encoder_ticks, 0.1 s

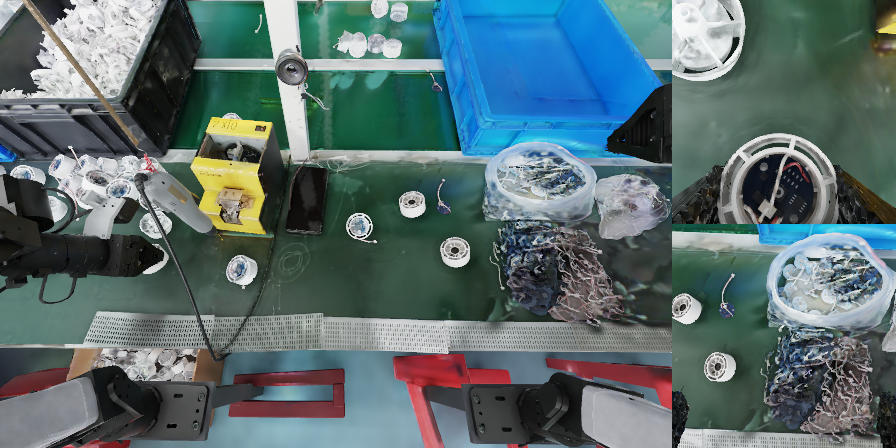R joints -13 77 100 -84 -7 -12, 278 -348 319, 48 2 -88, 2 -100 -1, 94. L joints 27 80 40 -39 23 29, 247 357 51, 33 -28 -90, -14 -96 24, 51. Camera 52 -2 565, 45 1 -89, 1 -100 -1
1903,2927,3182,1087,1971,1910,94,2351,2959,2504,1605,2310,2381,51

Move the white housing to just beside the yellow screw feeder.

1903,2927,3182,1087,1971,1910,94,2350,2968,2488,1645,2334,2376,45
